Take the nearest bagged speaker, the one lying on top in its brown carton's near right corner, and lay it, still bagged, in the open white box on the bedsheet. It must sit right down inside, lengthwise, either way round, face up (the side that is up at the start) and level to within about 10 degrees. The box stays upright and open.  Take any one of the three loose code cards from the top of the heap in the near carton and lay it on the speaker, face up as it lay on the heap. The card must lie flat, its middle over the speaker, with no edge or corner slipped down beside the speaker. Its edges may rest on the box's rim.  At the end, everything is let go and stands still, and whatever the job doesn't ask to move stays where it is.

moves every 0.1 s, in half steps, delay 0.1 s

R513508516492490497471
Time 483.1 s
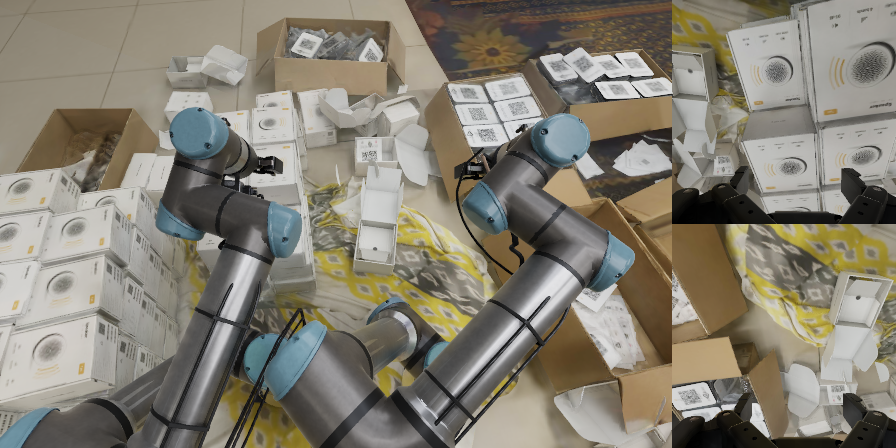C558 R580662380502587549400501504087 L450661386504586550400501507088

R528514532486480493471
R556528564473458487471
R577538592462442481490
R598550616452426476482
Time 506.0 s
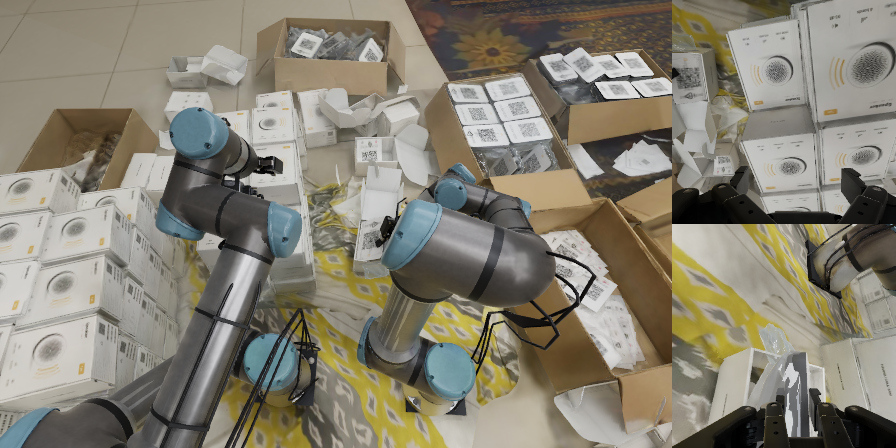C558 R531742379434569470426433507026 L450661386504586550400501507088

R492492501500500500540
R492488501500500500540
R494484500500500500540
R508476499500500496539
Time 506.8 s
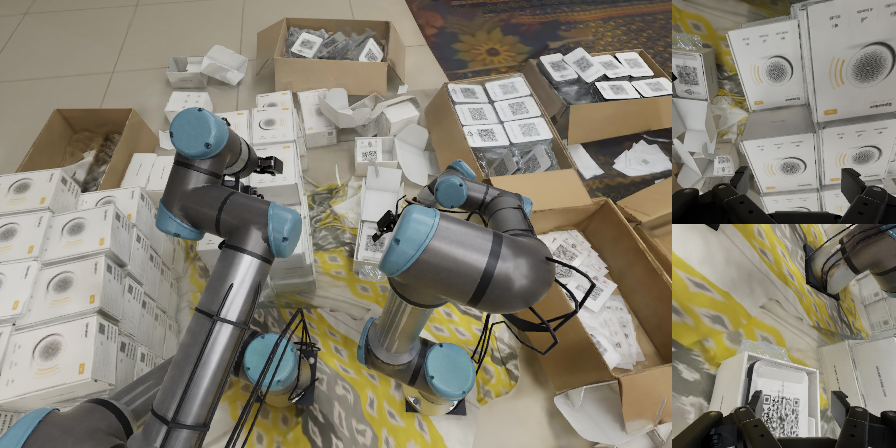C558 R531738379436570469425435507070 L450661386504586550400501507088

R548424492499500492500
R560394489
R571370485
R590364477503506497500
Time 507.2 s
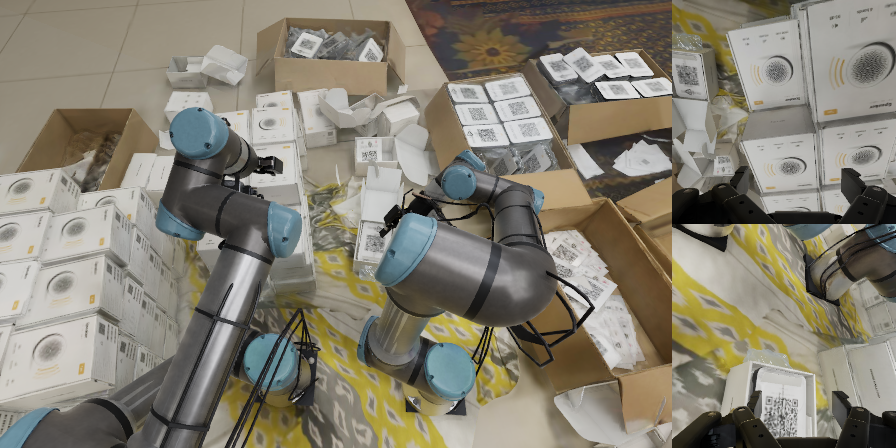C558 R537730378439573469422438508070 L450661386504586550400501507088

R605366471502512495500
R635392460505524491500
R659416450506534489500
R683444440507544486500
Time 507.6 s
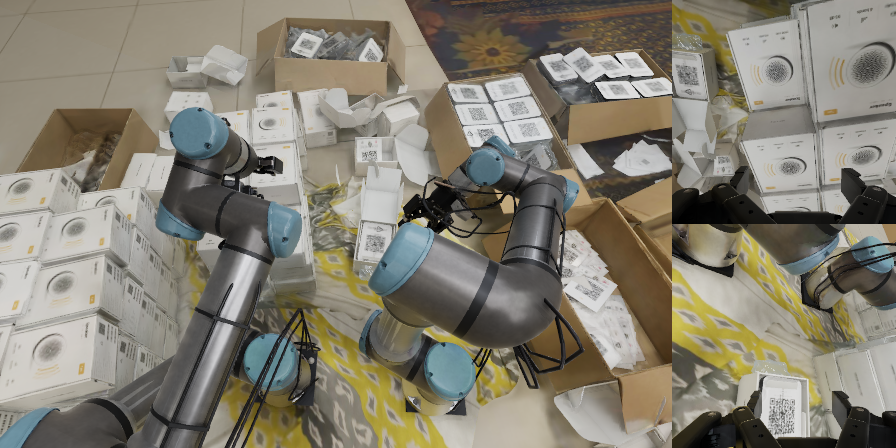C558 R549715375439574472422439511070 L450661386504586550400501507088

R700464434509550486500
R710478427509556484500
R715486423509558484500
R719490422509558484500
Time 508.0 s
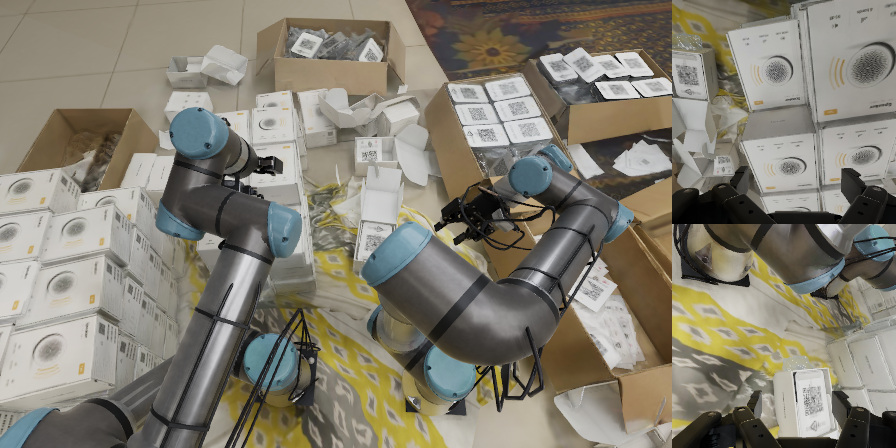C558 R572709368439578487422443525070 L450661386504586550400501507088

R720492421509560484500
R720492421508560482500
R720492421508560482500
R722490420510560481500
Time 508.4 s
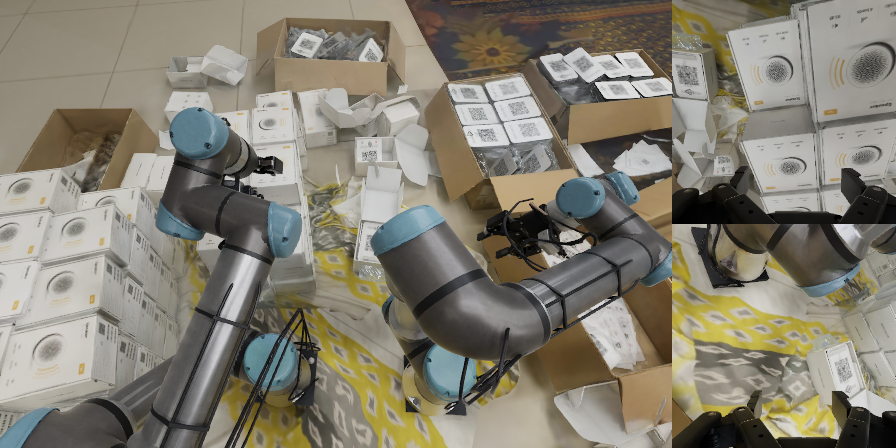C558 R598708359443582505427447542070 L450661386504586550400501507088

R722490420510560481500
R724492420510560483500
R725492422510560483500
R721498423509558484500
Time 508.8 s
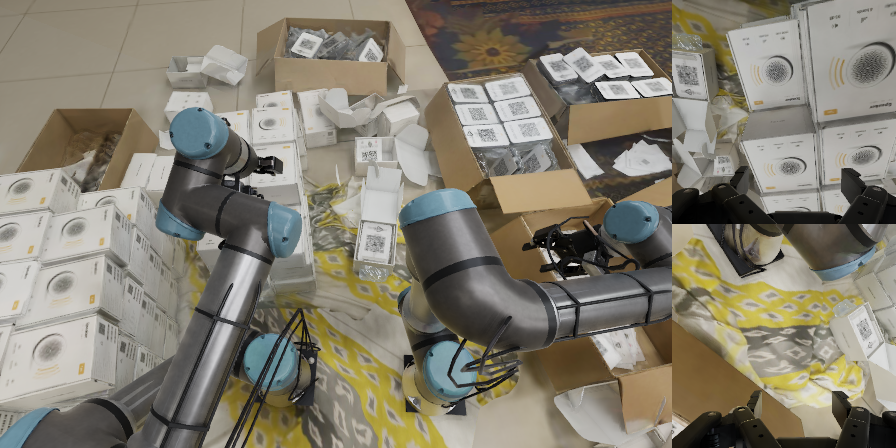C558 R625708350453586522435450557070 L450661386504586550400501507088

R719504424509556484500
R706524429507546486500
R695542433506540489500
R677568443503528492500
